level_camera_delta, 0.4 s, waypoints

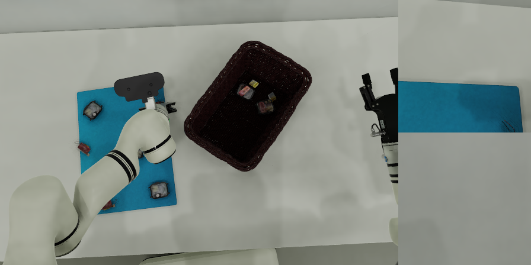R 382 717 314, -21 -21 96, 97 10 23, 60. L -105 892 314, -9 86 49, 98 0 19, 19. Camera 912, 0 96 26, 100 0 0

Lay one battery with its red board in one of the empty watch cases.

L498478500500500500492
